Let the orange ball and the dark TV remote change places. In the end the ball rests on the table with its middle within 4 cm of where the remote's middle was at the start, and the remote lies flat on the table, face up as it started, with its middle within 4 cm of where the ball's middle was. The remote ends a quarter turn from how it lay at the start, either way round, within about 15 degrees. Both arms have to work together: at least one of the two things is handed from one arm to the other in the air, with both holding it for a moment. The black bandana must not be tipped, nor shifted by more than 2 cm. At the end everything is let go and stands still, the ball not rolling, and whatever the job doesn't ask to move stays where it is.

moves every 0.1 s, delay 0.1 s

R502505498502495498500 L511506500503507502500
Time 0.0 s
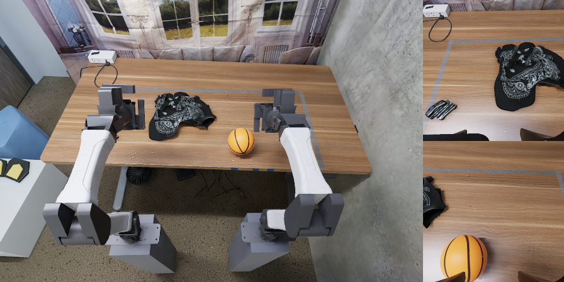C556 R559672379497571571600500504073 L434667379498565576600502501074

R503510496505491497500 L521511499506514504500
R504518492505486495500 L529522496506520506500
R505530488501484494500 L532534493502523507500
R504534489500483494500 L533539494501524507500
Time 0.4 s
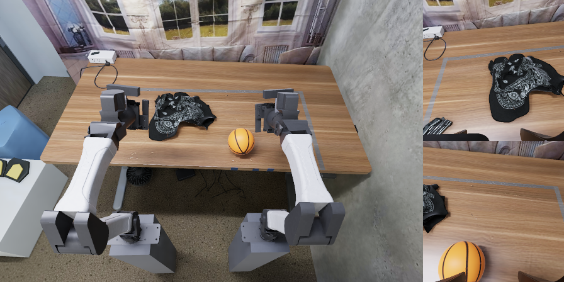C556 R560670380494563578599496511073 L439665381505554584599506490074

R502534490500482494500 L533538494502524508500
R502532490501481494500 L533536494503524508500
R501531490502481494500 L533536494503524508500
R501531490502481494500 L533540494502524509500
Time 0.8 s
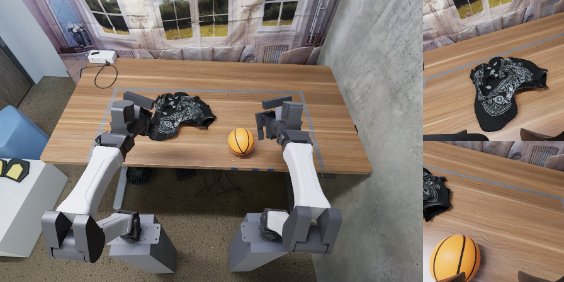C556 R562676379486558580596489525073 L449671383521546586594515469074

R500531489502481494500 L534545494500525509500
R500531490502480494500 L534546493500525509500
R499532490502480494500 L534547494500525509500
R499534490501480495500 L534548492500525510500
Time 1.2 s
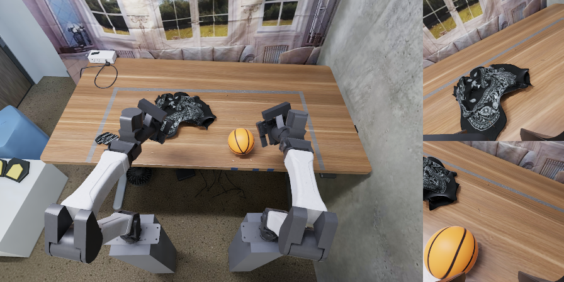C556 R564681378477554581590480539073 L459676384538540584583525451074

R498536490501480495500 L533546492501525510500
R498537490501480496500 L533544491502525510500
R498538490501480496500 L532544490502525509500
R498539490501480497500 L533545489502526509500
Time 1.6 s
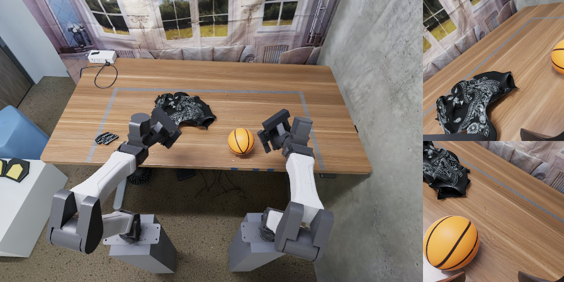C556 R565686377467551579581472552073 L469682385553536577567537436074

R497538489501480497500 L532544488502526510500
R496536489502480497500 L533541489503526510500
R496533489503481497500 L534537490505525509500
R497531489504481497500 L534533492506525508500
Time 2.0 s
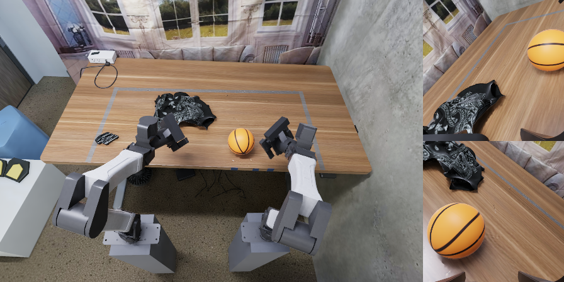C556 R566692377456549575569465563073 L479688386567534566548548426074

R497530489504481497500 L533531493506525508500
R499526492505481496500 L533532492506525509500
R499523494506481496500 L534529494508525508500
R500522495508481495500 L535523496509525507500
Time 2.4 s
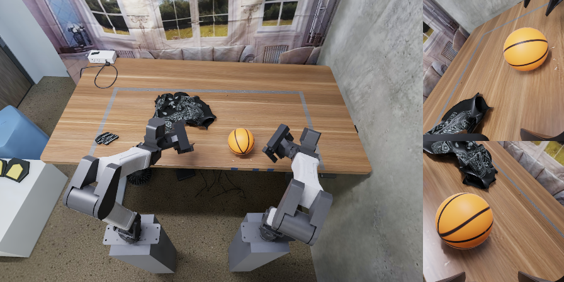C556 R568697376446547570556458571073 L489695386579534551526556422074

R500519496509481495500 L535522497510525507500
R498517499509482495500 L538522498509522506500
R496515503510484495500 L539522499507519505500
R497510504508489497500 L529518498504513504500
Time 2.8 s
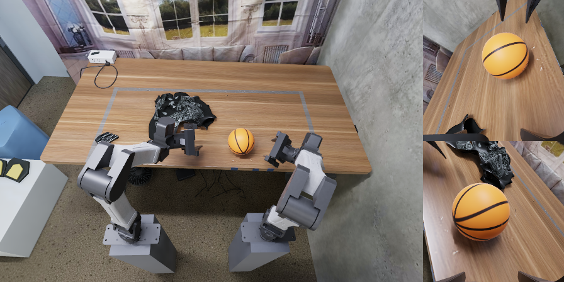C556 R568703374437546562542452577073 L500701387586535536505565424074

R494512501504492499500 L524516500502508503500
R492514500501495500500 L521515502501504502500
R490516499500496501500 L521517502
R489518496498497502500 L517519501497501502500
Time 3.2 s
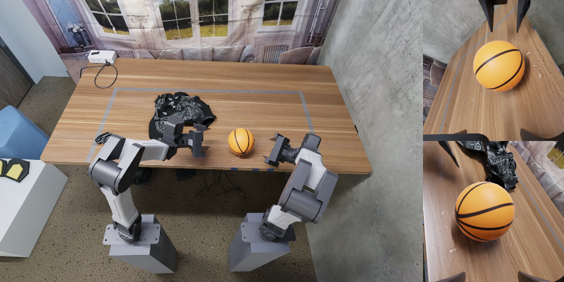C556 R568704377434544561534444576073 L508702388589535530498569427074

R486522492495496503500 L513519502497499502500
R485525489493497504500 L510517503497499502500
R487524488493497504500 L508517501496499502500
R490519489494498504500 L503515499496499502500
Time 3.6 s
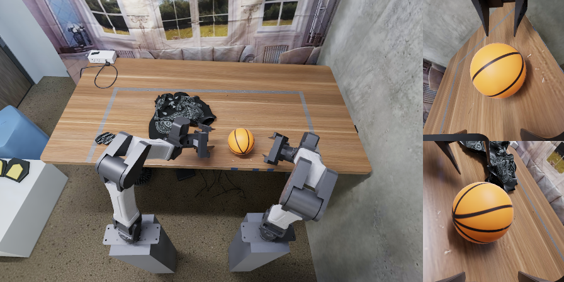C556 R567704378434543561531442575073 L512704389589535529496570429074

R492516491495498503500 L500515497496499502500
R493512492496499503500 L498514496496499502500
R493511493497499502500 L498514495496499502500
R493511492497499503500 L498514495496499502500
R493512492496499503500 L498514495496499502500
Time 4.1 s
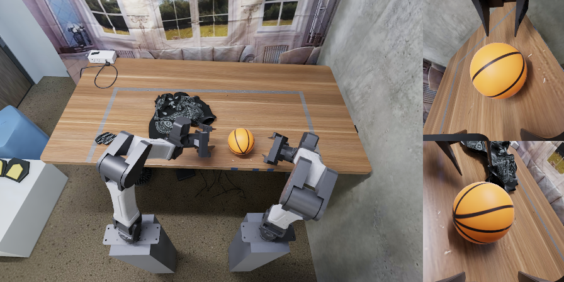C556 R567704378434543561531442575073 L513704389589535530496570428074

R492512491496499503500 L498514495496499501500
R492512491496499503500 L498514495496499501500
R492512491496499503500 L498514494495499502500
R492512491496499503500 L498516494495499502500
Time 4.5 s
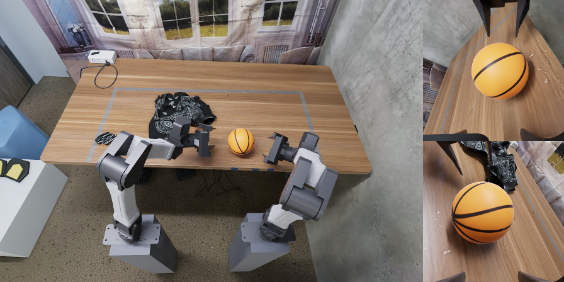C556 R567704379434543561531442575073 L513704390589534530497570429074

R492512491496499503500 L498516494495499502500
R493511492496499503500 L498516494495500502500
R495508494497499502500 L498515494495500502500
R497505497 L498515493495500502500
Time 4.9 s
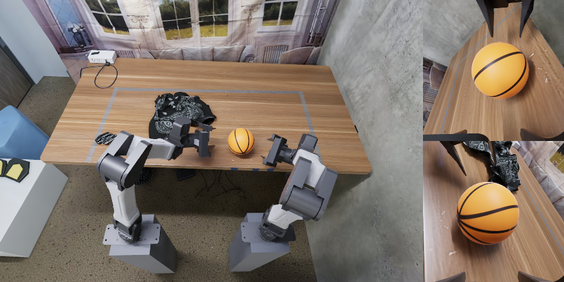C556 R565706377433544560531443576073 L513704390589534530497570429074

R497505497 L498515494495500502500
R497505497 L498515493495500502500
R498505497 L498515494495500502500
R498505497 L498515493495500502500
R498505497 L498515493495500502500
R498505497 L498515494495500502500
R498505497 L498515493495500502500
R498505497 L498515493495500502500
R498505497 L498515494495500502500
R498504498 L498515494495500502500
R499503498 L498515493495500502500
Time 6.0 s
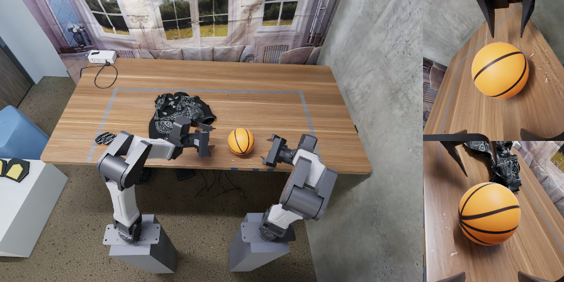C556 R565707377432544559531444577073 L513704390589534530497570429074

R499502499 L498515493495500502500
R499502499 L498515494495500502500
R499502499 L498515494495500502500
R499502499 L498515494495500502500
R499502499 L498515494495500502500
R499502499 L498515493495500502500
L499514494496500502500
L499513495497500501500
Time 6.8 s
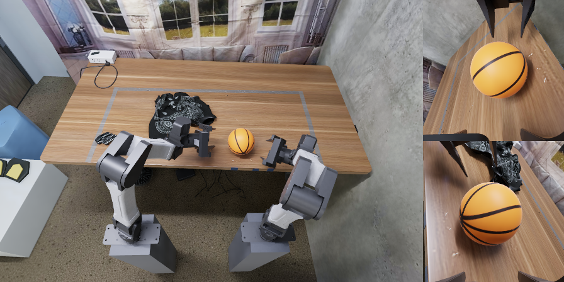C556 R565707376432544559532445577073 L513704389589535530497569428074

L499513495497500501500
L499512495497500501500
L499511495497500501500
L499510495497500501500
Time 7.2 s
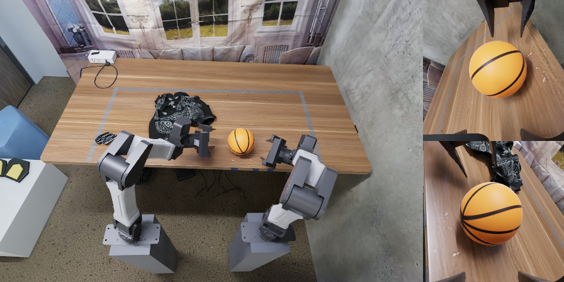C556 R565707376432544559532445577073 L513705389589535530497569427074

L499510495497500501500
L499510495
L499510495
L499510495
L499510495
L499509495
L499505497
hold
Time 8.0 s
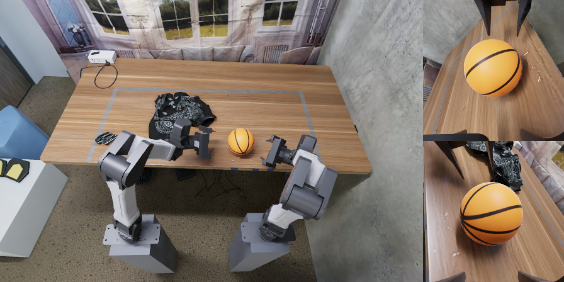C556 R565707376432544559531445577073 L512707388588537529496567426074

hold
hold
R492508503498500501500 L512503504
R484516505496500501500 L524505508
R480519508495501502500 L532506511
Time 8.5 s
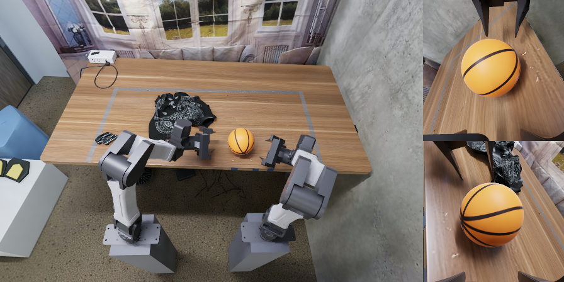C556 R563708377431543558530443577073 L514710387588538528495566425074

R483518509494503502500 L535496517503499499500
R486515511494505501500 L534490521505498498500
R487514511494505501500 L533493518504498498500
R489512509493505500500 L528495515503497498500
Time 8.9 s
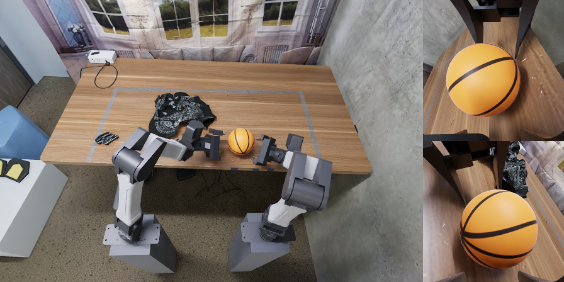C556 R555712381429542557528443577073 L524713389588539526494565424073

R492511507493506500500 L524495512502498499500
R493507506495506500500 L520495509
R493503505497505500500 L518496506
R493487507500503500500 L518481502502500498500
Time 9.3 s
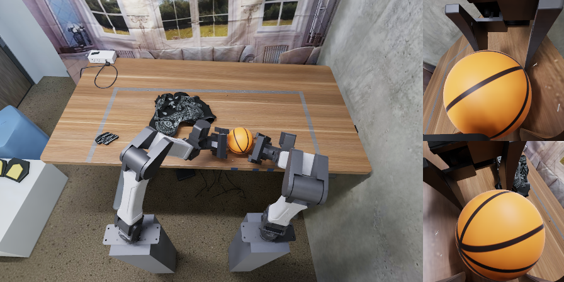C556 R552714384431544558530445578073 L529713392587538530496566425073

R493471511503501499500 L520466499504502497500
R490457510504499499500 L513452500504502497500
R487443511506498500500 L508439500505502496500
R477442515509495501500 L495441497506500495500
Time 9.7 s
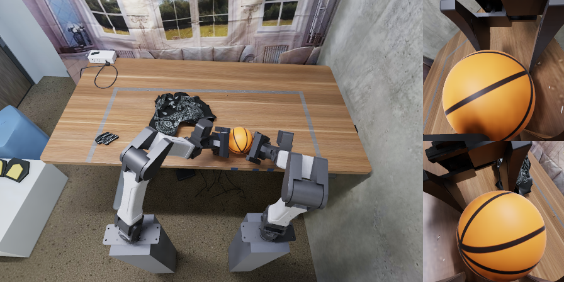C556 R550713383433549557532450581072 L529713392585543531496563423073

R467447517511493501500 L485446497507498493500
R464459513509492502500 L481461493505499495500
R459471509505491502500 L476476488503499496500
R457475510505491503500 L473479488503499496500
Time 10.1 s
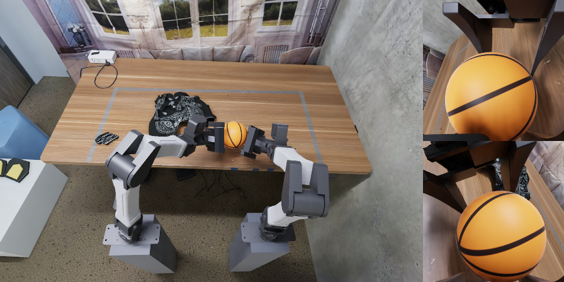C556 R543705384431548554527448581072 L521704392582542539503565424073

R454476513505490503500 L471477490504498496500
R453476513505490503500 L470475491504498496500
R452477512504490503500 L470475491504498496500
R453476512505490503500 L472475491505498495500
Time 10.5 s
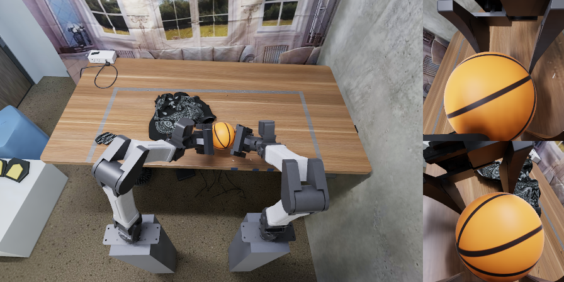C556 R530705384426548547519448583072 L507704390578543546509564424073

R452476512505490504500 L472476491505498495500
R450476511505490504500 L471478490505499496500
R451477510505491504500 L473480491504499496500
R450476510505491504500 L473480491505499496500
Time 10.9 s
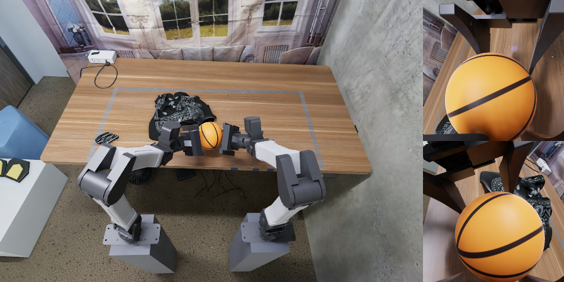C556 R516704385422548540511448585072 L493703388573542553517565426073

R449477510504490504500 L472481491504499497500
R449478509504490504500 L473482491504500497500
R448478509505490504500 L473481492505500497500
R447479507504490504500 L472483491505500497500
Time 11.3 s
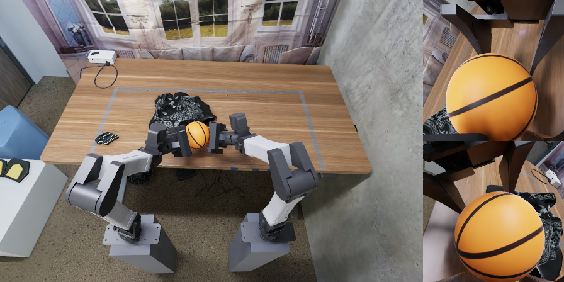C556 R503704386419548532503448586072 L480702387567542561525564428073

R448480506503490504500 L474483491505501497500
R448480506503490504500 L474484492506501498500
R447480505503490504500 L474484492506501498500
R448481504503490504500 L475485492505501498500
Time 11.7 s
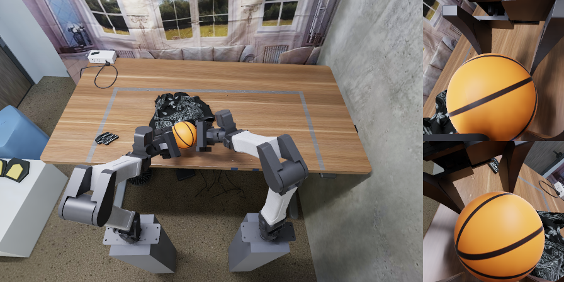C556 R489703387416548525495448585072 L466702386561542567532564431073

R447481503503489504500 L475485492505501498500
R446480503503488504500 L474485493506501498500
R446480502503488505500 L475485493506501499500
R446480501504488505500 L474486493506501499500
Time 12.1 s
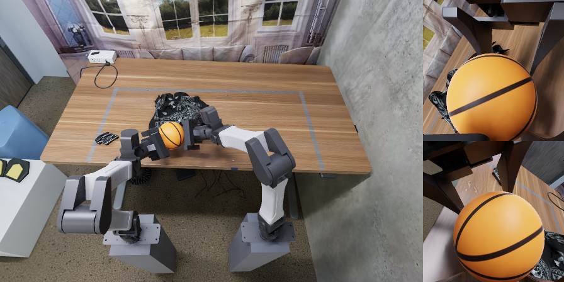C556 R475703388414549517488449585072 L453702384555541573539564434073

R445481499503487505500 L474486493506501499500
R446480499503487505500 L475486493505501499500
R446480498503487505500 L474482497507501500500
R445479498504487506500 L473477500508501501500
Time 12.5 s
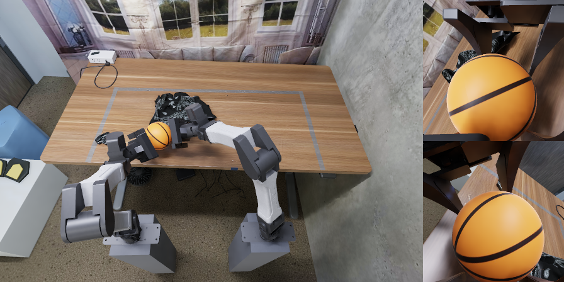C556 R461704389413549509480449584072 L440702382548541577546564438073

R445479497504487506500 L472473503509501501500
R444480496503487506500 L471476503508501501500
R443480495503486506500 L469477505508500501500
R446479495503487506500 L471479506508501501500
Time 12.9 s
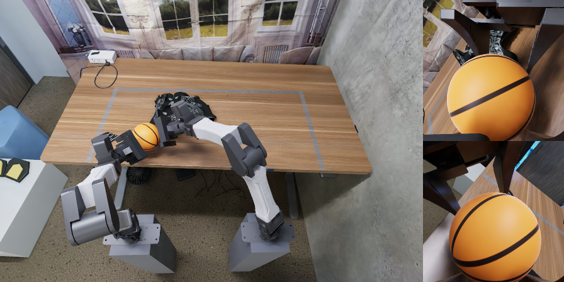C556 R448704389413549502473449582072 L427703380541542581552563442073

R446481494503486506500 L470482506507500502500
R444482493503486506500 L468482505507500502500
R449482492503487507500 L472480506507501502500
R456490491503488507500 L479492504507502502500
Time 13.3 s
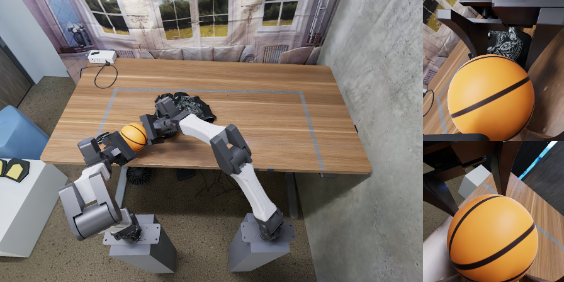C556 R434704390413549493465449579072 L415704379534542584557562446073

R463497491502489506500 L487505501506503501500
R471496491502491506500 L496504501505505501500
R481508487500493504500 L504511499503505500500
R488517487500494503500 L508514501504506500500
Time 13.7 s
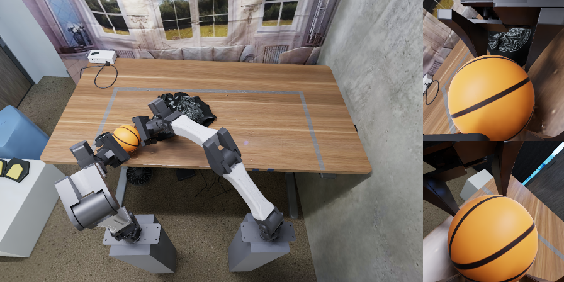C556 R426708391413548489462448577072 L408707378530541586558563449073

R489517486500494503500 L508513501504506500500
R492519485498494502500 L511514498502506498500
R492516487498495502500 L511509499502506499500
R492513488498495502500 L510506500503506499500
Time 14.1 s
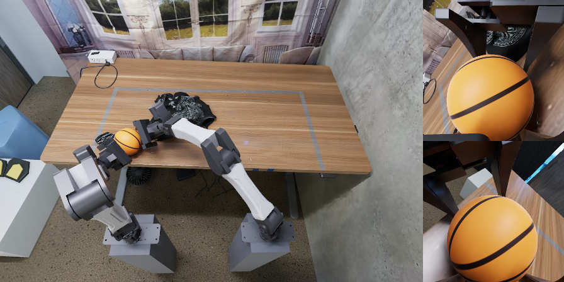C556 R426712391413547489462447576072 L408712378530540587558565450073

R493514488498496501500 L510506499502506498500
R496504492498495503500 L506499497503506498500
R500495496498494504500 L501492496505507499500
R504495497497494504500 L499492494505506499500
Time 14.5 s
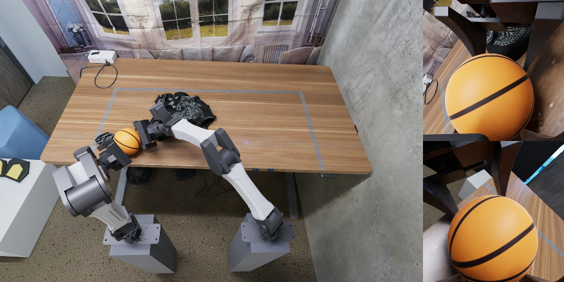C556 R425713391412546489462446575072 L407713379530539587557566451074

R507496501497494504500 L498492495505506500500
R511495505498495503500 L494490494505504501500
R515494509498496503500 L490489492506503503500
R516486515500498504500 L485484492507501505500
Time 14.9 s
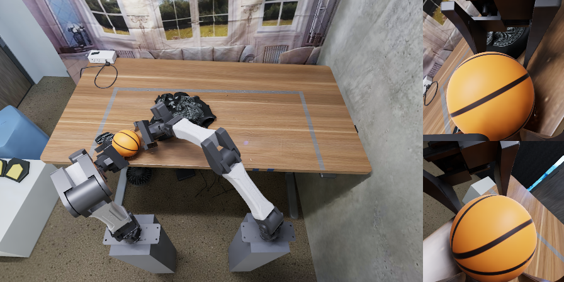C556 R426712389412543482459447574072 L406713376533536587558565451074

R517479520502499505500 L483481492508500506500
R516474520503500506500 L485476494509500507500
R514468519504500506500 L487472496509501509500
R521464516504502503500 L488466488505503506500
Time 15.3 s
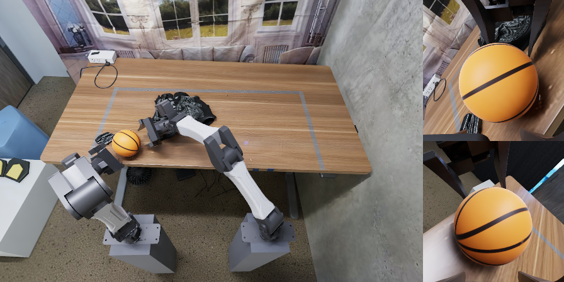C556 R430712392411541480458447574072 L401710374530533589557569455074

R530461514503503499500 L485461481502504504500
R526458514504504500500 L482455491507504509500
R529449516506505502500 L475452500508505511500
R534448513504507502500 L478463496502505504500
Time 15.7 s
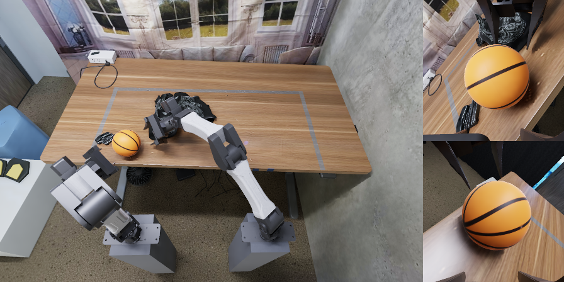C556 R437710393413545479457451576072 L400707366533537587561561450074

R542451509500509501500 L473469500498503502500
R546454508498510502500 L468472509498502503500
R539460508498509502500 L471476512499501504500
R539464505496509502500 L472482513497499502500
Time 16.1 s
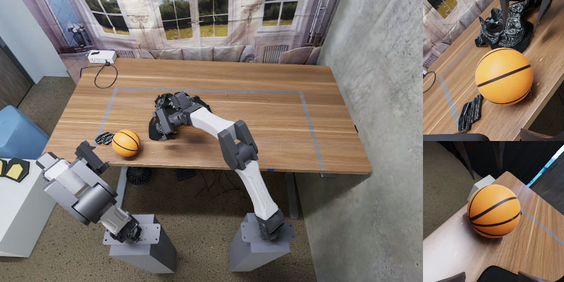C556 R448702393412545484461454580072 L396702365539542582565551443074

R540466501495509502500 L473486514494498498500
R539468500494509503500 L475487514493497497500
R542466501494510503500 L474487514492497496500
R544466500493511503500 L475487514490497495500
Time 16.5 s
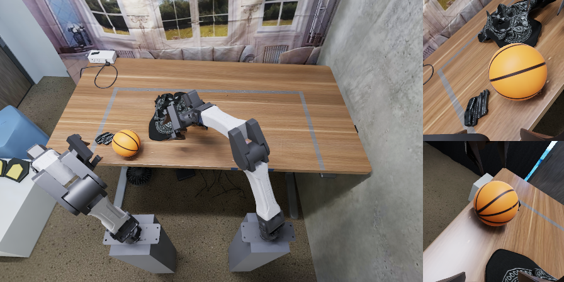C556 R460699391412546486467461586072 L390700368541546579569541440074

R542467499494510502500 L476488515491497495500
R543467498493510502500 L475489515491497496500
R544468497493510502500 L476489515490496494500
R541471497493510502500 L476490515491497495500
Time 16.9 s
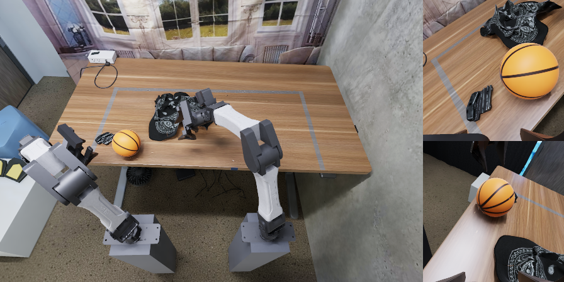C556 R472695389411545490475470592072 L385699371545551573574525438074

R542471497494510502500 L476490514490497495500
R543471496493510502500 L476490514490497494500
R541472496494509502500 L477490514491497495500
R542471498495510502500 L480494515492497496500
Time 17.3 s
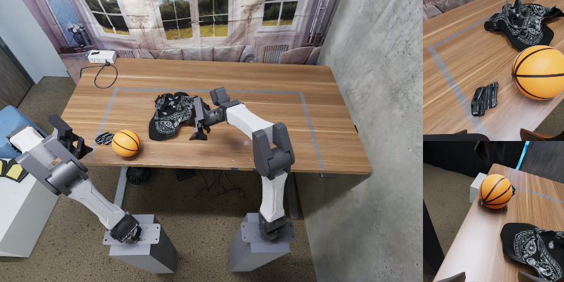C556 R485691387411546494483480597072 L379699375549555568577508437074

R543472497495510502500 L484497516493497496500
R540474497495509502500 L487499515493497497500
R536472499498508502500 L494506514495498498500
R530472501500507502500 L500510512497498499500
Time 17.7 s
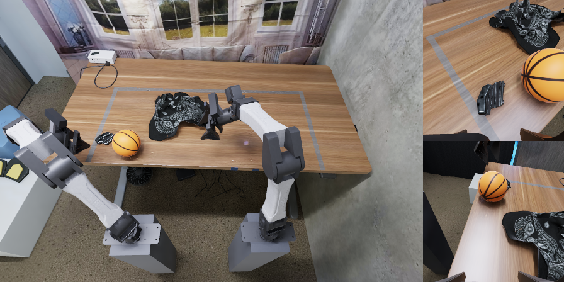C556 R498688385411546497492491599072 L375700379551558564579497439074

R526471502502506502500 L503512511
R523471504503505502500 L505513507
R520472505505504502500 L507514503497499498500
R516471508507504502500 L505511502
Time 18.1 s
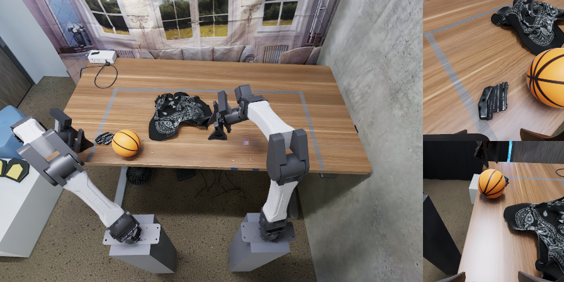C556 R505686383411546498497499600072 L377704383551558563579496439074

R513469509508503503500 L503508503
R509472508507503502500 L500504502
R507477508507502502500 L498499501500500501500
R505480508507502501500 L496494502502500502500
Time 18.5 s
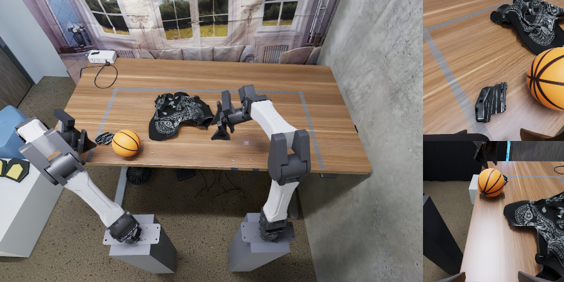C556 R507686383411546499499500600072 L378706383552559562580494440074

R505482507506502501500 L495492502502500502500
R505482507506502501500 L495492502502500502500
R505482507506502501500 L495492502502500503500
R505482507506502501500 L494492502503500503500
R505482507506502501500 L495492502502500502500
R505483507506502501500 L495492502502500502500
R503484506505501501500 L495492502502500503500
R501489505504501501500 L494492502503500503500
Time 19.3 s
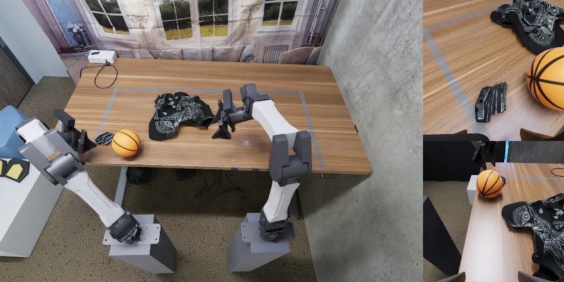C556 R508683383411545501500498600072 L378706383552559562580494440074

R501494504 L495492502502500502500
R501495503 L495492502502500502500
R501496502 L495492502502500502500
R501496502 L494492502503500503500
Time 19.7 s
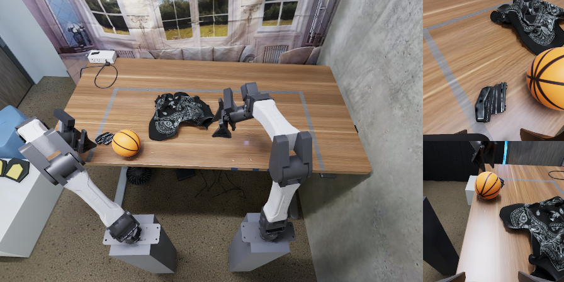C556 R509682384411545502500496600072 L378706383552559562580494440074

R501496502 L494492502503500503500
R501496502 L495492502502500502500
R501496502 L495492502502500502500
R500496502 L495492503502500503500
R500497501 L494492503503500503500
R500498500 L495492502502500502500
L495492502502500502500
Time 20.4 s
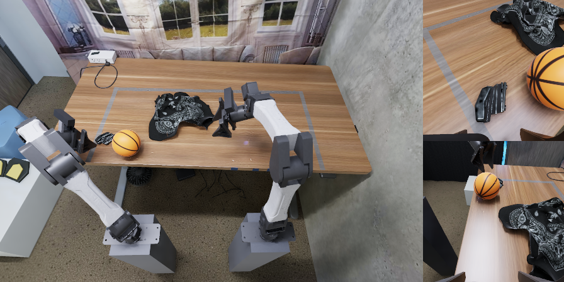C556 R509682384411545503501495600072 L378706383552559562580494440074

L495492502502500503500
L494492503503500503500
L494492502503500503500
L495492502502500502500
L503499511503499504500
L508504518505498505500
L517507517503497503500
L520502512500496500500
L513496511501496501500
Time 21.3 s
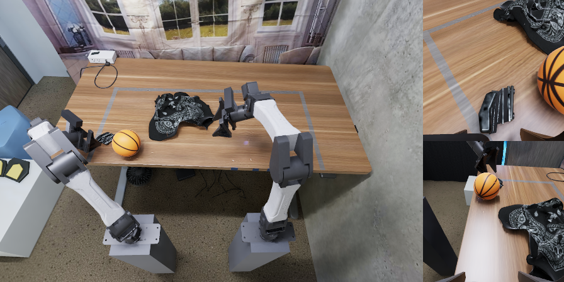C556 R509681384411545503501495600072 L380712389549558565580500440074

L508493509501496501500
L507494507501496501500
L506493505501497502500
L505492505501497502500
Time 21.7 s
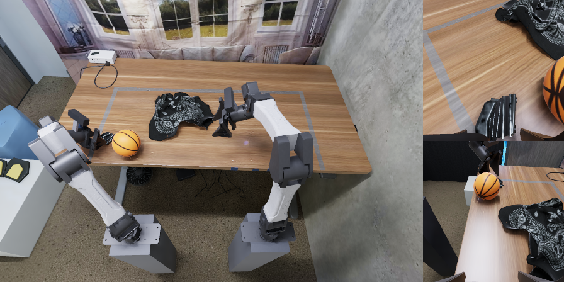C556 R509681384411545503501495600072 L383715393547558567582501442074

L504491505502498502500
L503490505502498502500
L500490503502499502500
L497489503502499502500
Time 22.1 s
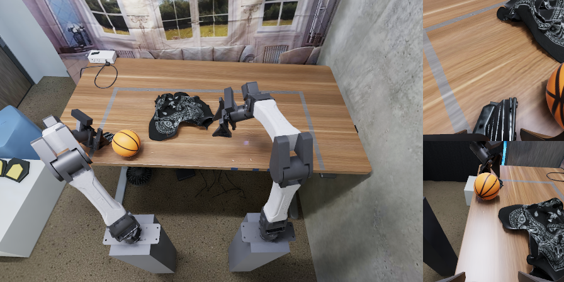C556 R509681384411545503501495600072 L385716394546558567582500443074

L496489502503499503500
L496489502503499503500
L497489502503499503500
L498489501
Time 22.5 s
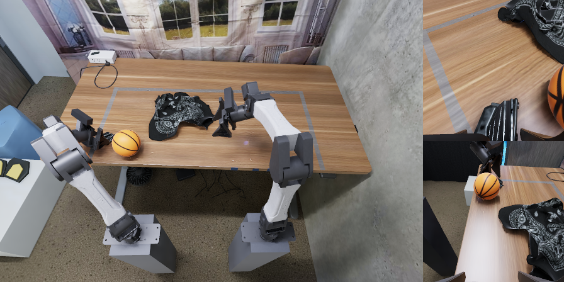C556 R509681384411545503501495600072 L385716395545558568583501444074

L498489500
L499489500
L498489500
L498489500
L498489500
L498489500
L498489500
L498489500
L498489500
L498490501
